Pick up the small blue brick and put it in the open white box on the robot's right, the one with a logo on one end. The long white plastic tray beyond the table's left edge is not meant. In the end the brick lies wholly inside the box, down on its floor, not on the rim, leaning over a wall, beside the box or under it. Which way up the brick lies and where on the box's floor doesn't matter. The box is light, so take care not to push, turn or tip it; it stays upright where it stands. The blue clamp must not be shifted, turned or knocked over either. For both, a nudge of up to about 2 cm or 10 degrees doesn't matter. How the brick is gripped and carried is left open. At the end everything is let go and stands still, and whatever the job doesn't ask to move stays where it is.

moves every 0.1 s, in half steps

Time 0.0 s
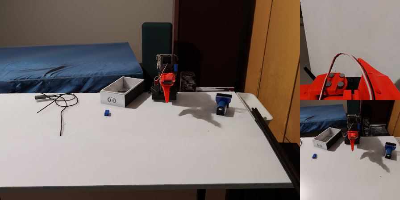C523 R520611497501579439490561578114

R475500502506510508487
R452496504514518514487
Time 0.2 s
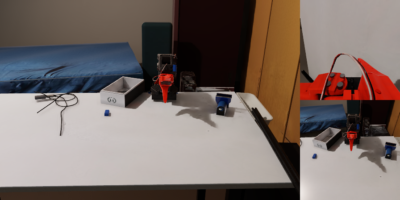C523 R516612498495582443491557582107

R438496506520522517477
R433492502520522514485
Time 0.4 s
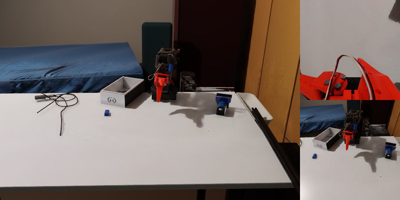C523 R510612499486586451495549587093

R431494502524520512478
R428494502524518509485
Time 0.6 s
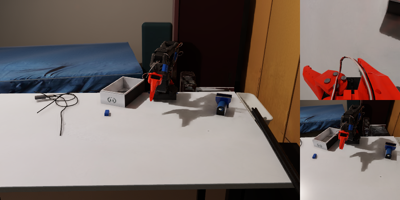C523 R503612500480590461500540592081

R453494500513512506490
R452494499513508503484
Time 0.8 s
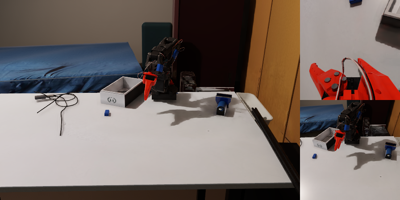C523 R498612501478592467503534594073

R435496500522506502486
R435494500518506500491
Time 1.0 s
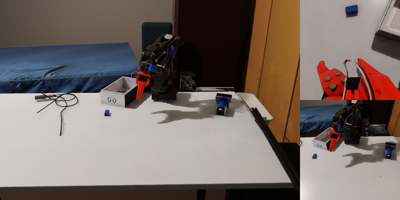C523 R491612502477594475505526596062

R435496500517502498485
R431500502521496494487
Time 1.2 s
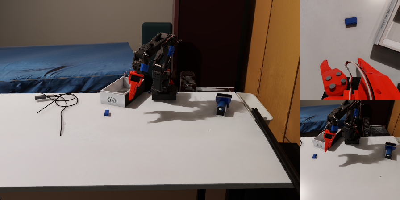C523 R485612502478596481505520598054

R431502502520496491491
R436504501515494492500
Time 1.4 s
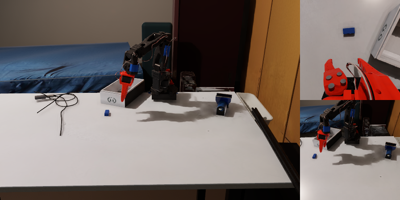C523 R478612503482598488503513599049

R446506499512490492500
R454508498509492492500
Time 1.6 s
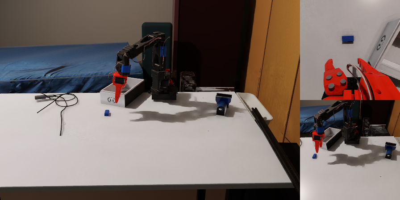C523 R473613503486599492500508600049

R463506498508494494500
R472504500505494494500
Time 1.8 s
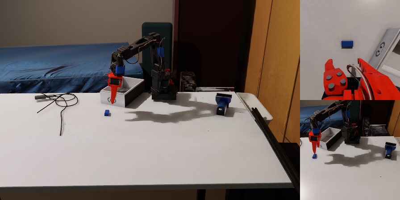C523 R470613503488599494498505600049

R478508498504496495500
R484512497
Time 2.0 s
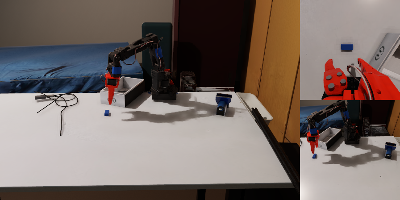C523 R468614503490599496497504600049

R488512498503502497500
R487510497503502497500
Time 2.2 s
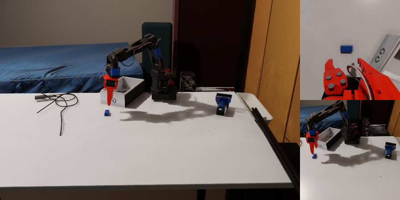C523 R467615503491600496498503600049

R488510498504502495500
R488510498
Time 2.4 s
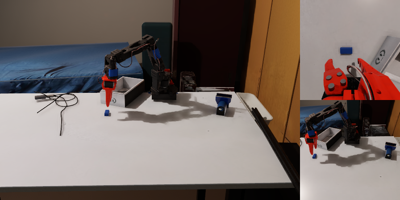C523 R466616503493600497499503600049

R491508498501500498500
R494504498
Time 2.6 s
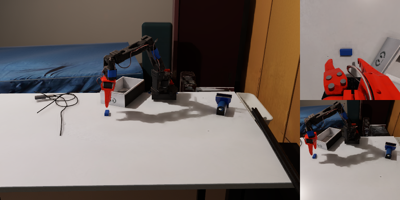C523 R465616503493600498499502600049

R497502497
hold
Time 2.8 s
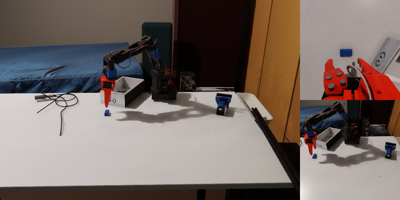C523 R465616503493600498499502600049

hold
hold
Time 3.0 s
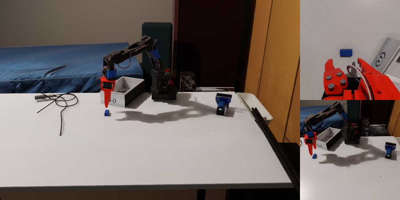C523 R465617503493600498499502600049

hold
hold
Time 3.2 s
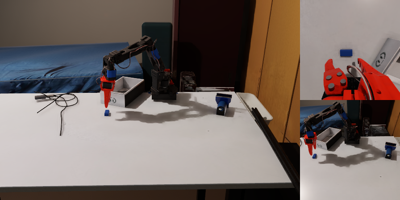C523 R465617503493600498499502600049

hold
R501512493500496500500
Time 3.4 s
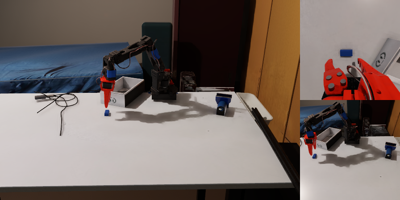C523 R465617503494600498499502600049

R503526487500494500500
R502528488
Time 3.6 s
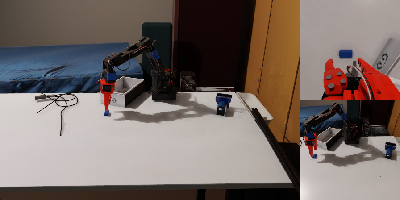C523 R465620503494600498498502600049

R501526490499496502500
R498522493
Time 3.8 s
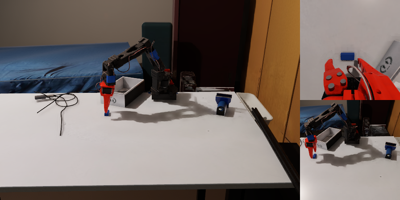C523 R464622502493600498498502600049

R499518494
R501514496
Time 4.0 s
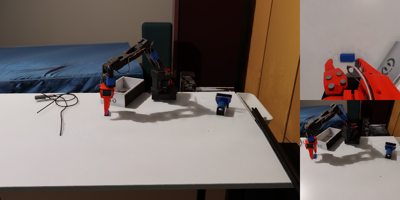C523 R464623502493600498497502600049

R501512496
R501508496500498500460
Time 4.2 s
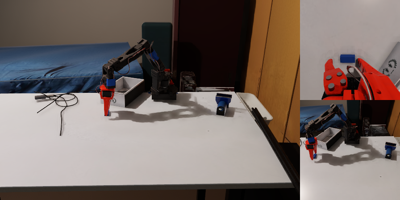C523 R464624502494600498497502600043

R501504496500498500460
R501500496499498502464
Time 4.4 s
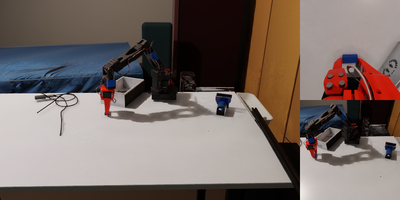C523 R464625502494600498497502600030

R501500498500498500471
R500500497499500502471
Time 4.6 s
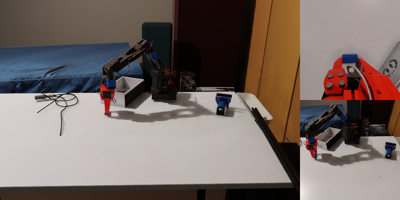C523 R464625502494600498497502600030

R500500497499500502471
R501480498
R504460501
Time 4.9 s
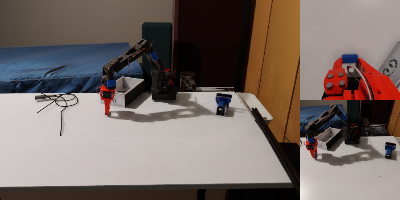C523 R465624502495600498497501600030

R507442511499504502490
R507434519497508503490
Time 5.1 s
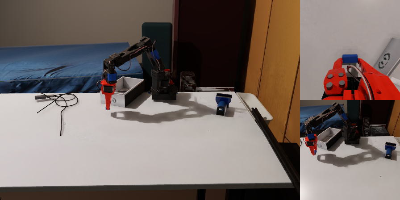C523 R466618503494600498497502600030

R504460517
R501484508
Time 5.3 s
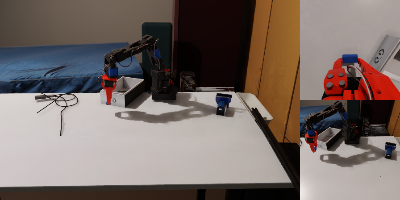C523 R466615504494600498498502600030

R499492504
R497492503
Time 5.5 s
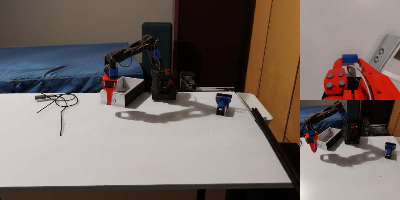C523 R467615504494600498498501600030

R497492503
R497492503
